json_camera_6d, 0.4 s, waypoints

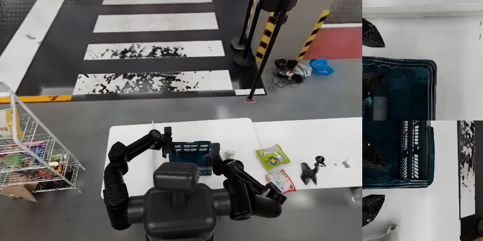R 211 247 1498, -2 -9 100, 100 -4 1, 43. L -80 250 1497, 1 53 85, 100 -5 2, 42. Camera 1524, -1 -56 -83
{"right": {"position": [0.211, 0.247, 1.498], "rotation": [-0.035, -0.995, -0.094, 0.999, -0.037, 0.015], "gripper": 0.043}, "left": {"position": [-0.080, 0.250, 1.497], "rotation": [-0.049, -0.845, 0.533, 0.999, -0.046, 0.018], "gripper": 0.042}}

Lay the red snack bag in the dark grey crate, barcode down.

{"right": {"position": [0.217, 0.222, 1.432], "rotation": [-0.038, -0.995, -0.095, 0.999, -0.039, 0.010], "gripper": 0.043}, "left": {"position": [-0.088, 0.219, 1.444], "rotation": [-0.055, -0.847, 0.529, 0.997, -0.073, -0.013], "gripper": 0.048}}
